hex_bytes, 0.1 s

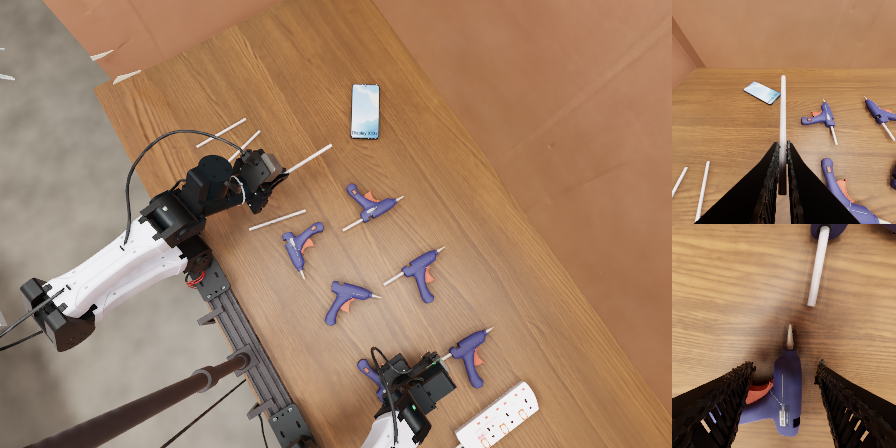R 164 972 -153, 17 98 12, 61 -1 -79, 62. L -108 810 278, 74 49 46, 53 -1 -85, 6. Camera 999, 1 98 21, 100 -1 0

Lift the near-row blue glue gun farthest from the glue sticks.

8028008168008008004D7800800800800800800FFF
